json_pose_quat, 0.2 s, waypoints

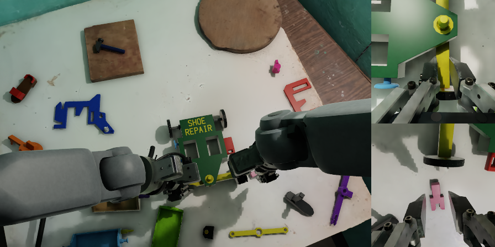R 371 -27 54, 1 -3 -100, 90 43 0, 31. L 334 129 33, 13 -49 -86, -97 -26 1, 16. Camera 183 140 922, 33 2 -94, 6 -100 0
{"right": {"position": [0.371, -0.027, 0.054], "rotation": [0.013, 0.532, 0.847, -0.008], "gripper": 0.031}, "left": {"position": [0.334, 0.129, 0.033], "rotation": [0.161, 0.767, -0.586, 0.206], "gripper": 0.016}}

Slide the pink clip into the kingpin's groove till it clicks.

{"right": {"position": [0.372, -0.030, 0.037], "rotation": [0.010, 0.532, 0.847, -0.008], "gripper": 0.029}, "left": {"gripper": 0.000}}
